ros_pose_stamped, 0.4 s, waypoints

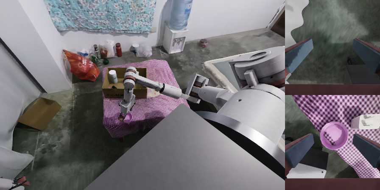R 470 -245 45, 15 4 -99, 32 -95 1, 78. L 536 386 -43, 2 -2 -100, -1 -100 2, 78. Base. Head -42 51. Camera 99 -38 781, 45 -41 -79, -67 -74 0
right_pose: {position: {x: 0.4704, y: -0.2452, z: 0.0446}, orientation: {x: -0.984, y: -0.161, z: -0.075, w: 0.009}}
right_gripper: {position: 0.0781}
left_pose: {position: {x: 0.5357, y: 0.3858, z: -0.0425}, orientation: {x: 1.000, y: -0.004, z: 0.009, w: 0.009}}
left_gripper: {position: 0.0781}
base: {forward: 0.0000, left: 0.0000, turn_left: 0.000}
head: {pan: -0.732, tilt: 0.893}

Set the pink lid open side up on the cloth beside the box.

right_pose: {position: {x: 0.4700, y: -0.2491, z: 0.0198}, orientation: {x: -0.985, y: -0.155, z: -0.074, w: 0.014}}
right_gripper: {position: 0.0782}
left_pose: {position: {x: 0.5357, y: 0.3858, z: -0.0425}, orientation: {x: 1.000, y: -0.004, z: 0.009, w: 0.010}}
head: {pan: -0.730, tilt: 0.891}
